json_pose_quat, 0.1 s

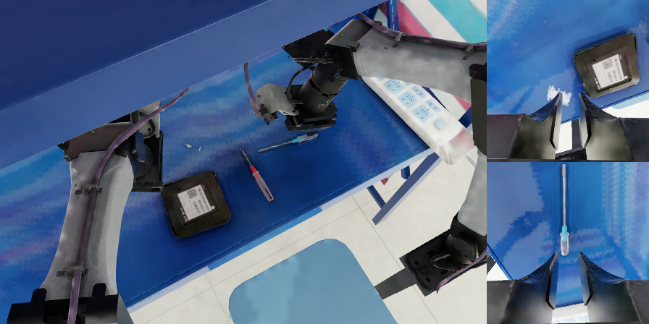R 343 -176 50, 6 33 -94, 99 -17 0, 28. L 352 156 106, 29 -16 -94, -49 -87 0, 23. Camera 14 144 841, 37 -20 -91, -47 -88 0
{"right": {"position": [0.343, -0.176, 0.050], "rotation": [0.110, -0.754, -0.634, -0.133], "gripper": 0.028}, "left": {"position": [0.352, 0.156, 0.106], "rotation": [0.042, 0.953, -0.251, 0.164], "gripper": 0.023}}

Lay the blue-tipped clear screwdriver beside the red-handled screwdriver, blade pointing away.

{"right": {"position": [0.340, -0.173, 0.045], "rotation": [0.127, -0.747, -0.638, -0.138], "gripper": 0.029}, "left": {"position": [0.352, 0.156, 0.107], "gripper": 0.024}}
